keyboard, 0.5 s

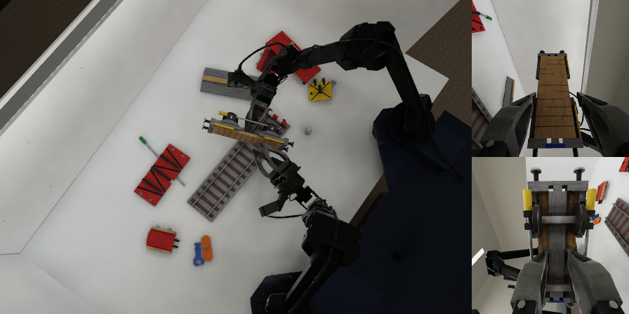R 33 1081 303, -40 -6 -92, -14 99 -1, 24. L 60 1081 252, -71 -11 70, 15 -99 0, 68. Camera 1280, 0 98 21, 100 0 0

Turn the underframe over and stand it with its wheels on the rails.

R> x24 L> a3 f1 w3 q1 l1
